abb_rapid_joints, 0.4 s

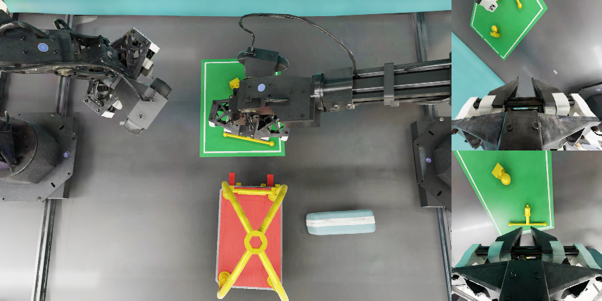R joints -6 27 -1 -5 64 97, 60 -17 57, 8 -2 -100, -19 -98 0, 15. L joints 17 -15 41 14 50 50, 127 194 142, 25 -19 -95, -73 61 -31, 30. Camera -134 3 680, 23 5 -97, 2 -100 -4
T_ROB_R: MoveAbsJ [-6.1,27.3,-0.8,-4.7,64.4,97.3], vmax, fine, tool0;
T_ROB_R: g_MoveTo 15.3;
T_ROB_L: MoveAbsJ [17.2,-15.4,41.2,14.2,50.2,49.9], vmax, fine, tool0;
T_ROB_L: g_MoveTo 29.7;

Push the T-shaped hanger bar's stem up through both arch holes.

T_ROB_R: MoveAbsJ [-6.1,27.4,-0.6,-6.4,64.5,98.2], vmax, fine, tool0;
T_ROB_R: g_MoveTo 16.2;
T_ROB_L: g_MoveTo 30.0;
